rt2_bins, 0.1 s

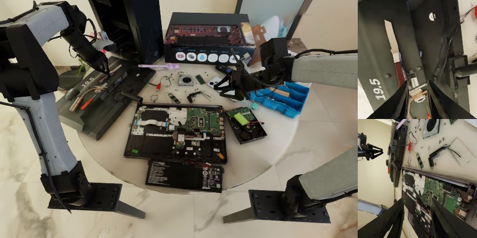R 343 -120 135, 22 80 -55, 9 -58 -81, 43. L 469 350 117, 20 -16 -97, -60 -80 0, 30. Camera -77 -2 556, 57 5 -82, 5 -100 -3

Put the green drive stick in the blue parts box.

0 128 128 128 128 128 128 142 119 124 128 127 128 114 178
